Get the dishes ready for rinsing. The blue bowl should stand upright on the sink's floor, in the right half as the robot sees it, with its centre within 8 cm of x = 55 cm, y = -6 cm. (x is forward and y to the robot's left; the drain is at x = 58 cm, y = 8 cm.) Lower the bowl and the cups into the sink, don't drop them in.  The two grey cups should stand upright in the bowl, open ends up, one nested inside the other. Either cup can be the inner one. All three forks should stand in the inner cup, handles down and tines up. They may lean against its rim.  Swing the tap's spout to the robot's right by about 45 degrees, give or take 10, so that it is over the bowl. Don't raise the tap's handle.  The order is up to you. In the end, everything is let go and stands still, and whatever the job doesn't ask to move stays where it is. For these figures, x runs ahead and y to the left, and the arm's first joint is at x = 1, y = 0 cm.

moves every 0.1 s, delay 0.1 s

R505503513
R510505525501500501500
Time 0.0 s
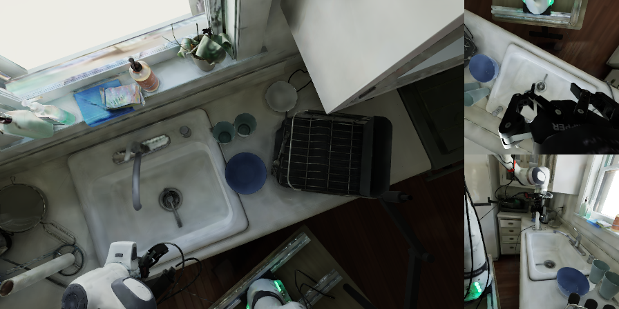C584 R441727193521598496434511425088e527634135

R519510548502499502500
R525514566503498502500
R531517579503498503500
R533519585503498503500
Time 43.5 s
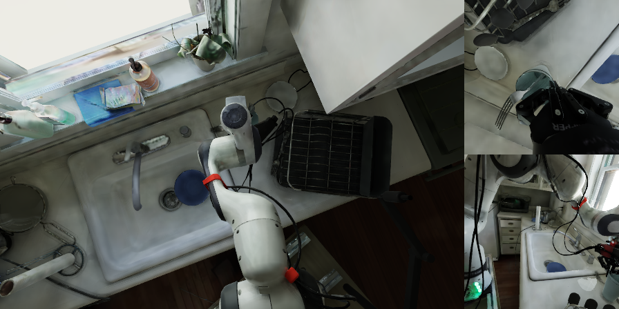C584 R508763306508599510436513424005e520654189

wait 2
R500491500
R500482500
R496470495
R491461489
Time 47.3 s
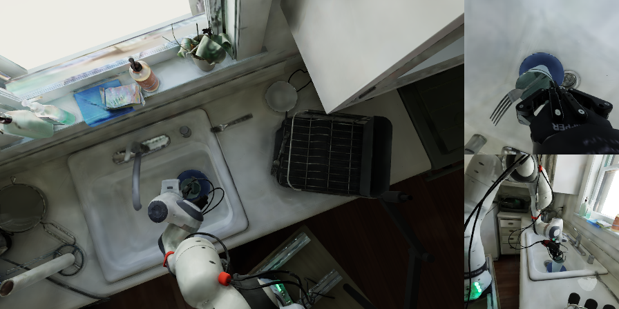C584 R448804241508599510436513424005e499654179

hold
R502498499
R501498498
R501498498
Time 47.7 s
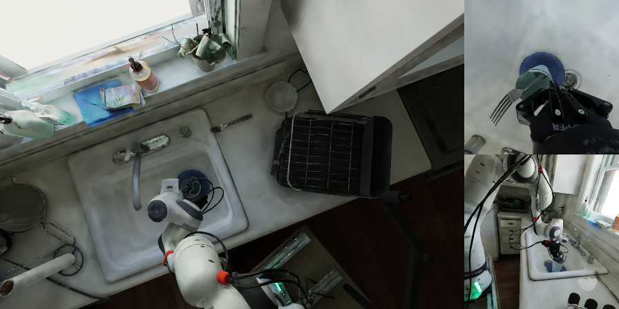C584 R448804241509599510436513424005e498654179

R501498498
R501498499
R501498499
R500498499
R500498499
R500498499
R500498499
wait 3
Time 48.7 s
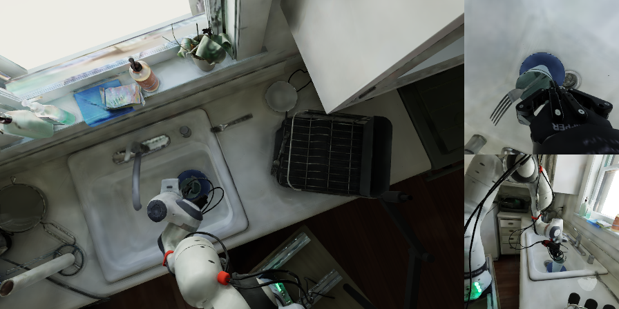C584 R448804241509599510436513424005e498654179

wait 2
R499505500
R497510502
R495515504
R494520506
R493519507
R493516508
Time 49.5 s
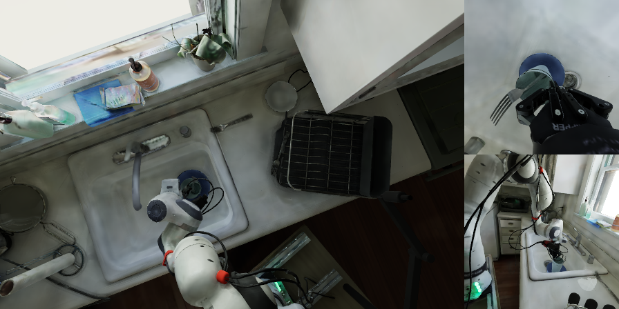C584 R448805241510599509436513424005e498655180

R493512508501500501522
R494509507501500502522
R494507507501500502521
R496506506501500501518
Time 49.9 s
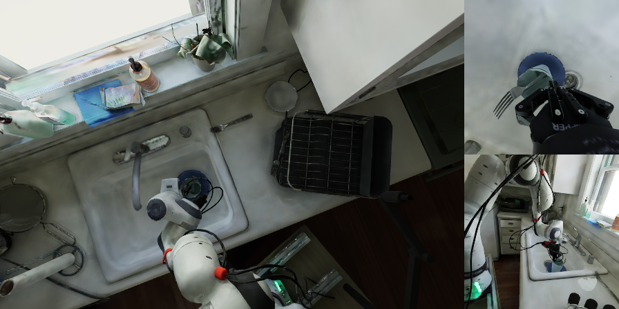C584 R447807241510599509436513424013e497656181

R498493504501500501509
R499478503
R500453501
R502431499
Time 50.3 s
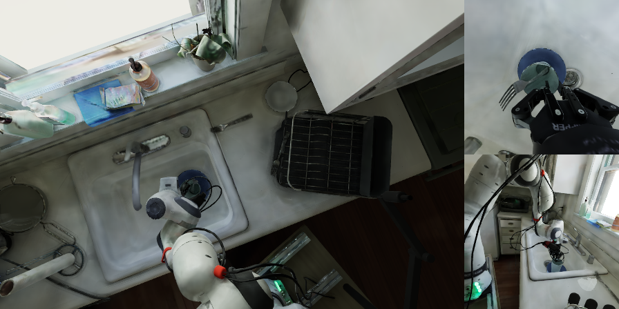C584 R446806244508599511436513425026e497656180

R505413497
R507403495497498499500
R516414505495493495500
R524428515494489492500
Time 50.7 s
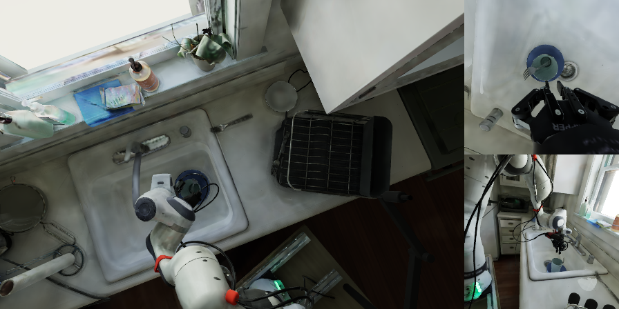C584 R444784247509599513436516425026e503648173

R535455535492482486500
R541476550490476482500
R546491564489472478500
R547499574489470476500
